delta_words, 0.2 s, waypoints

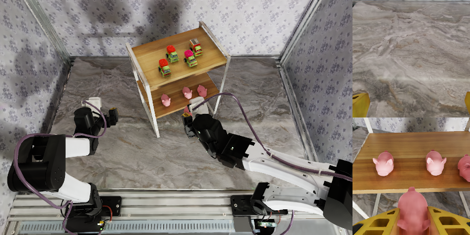R 46 643 387, -35 40 84, 92 -1 39, 22. L -328 783 490, -3 45 89, 100 -2 4, 93. Camera 852, 0 86 50, 100 1 0

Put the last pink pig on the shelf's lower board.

R left 4 away 7 tipaway 0 close 4 L right 0 tipaway 0 open 1
